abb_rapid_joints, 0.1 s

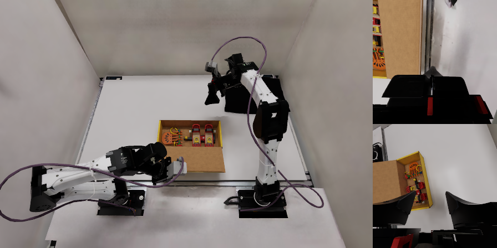R joints 12 123 117 -60 -53 -44, 437 -86 195, 8 83 -56, 94 -24 -23, 82. L joints -69 50 42 -44 12 13, 52 85 142, 3 -64 -77, -100 -6 1, 0. Camera -209 2 946, 54 2 -84, 1 -100 -2
T_ROB_R: MoveAbsJ [12.3,123.5,117.3,-59.7,-52.8,-44.0], vmax, fine, tool0;
T_ROB_R: g_MoveTo 82.4;
T_ROB_L: MoveAbsJ [-68.5,50.5,41.8,-43.6,12.1,12.9], vmax, fine, tool0;
T_ROB_L: g_MoveTo 0.0;

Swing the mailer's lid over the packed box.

T_ROB_R: MoveAbsJ [12.8,124.2,118.1,-60.2,-53.0,-44.6], vmax, fine, tool0;
T_ROB_R: g_MoveTo 82.8;
T_ROB_L: MoveAbsJ [-68.2,51.4,41.7,-40.1,11.0,12.2], vmax, fine, tool0;
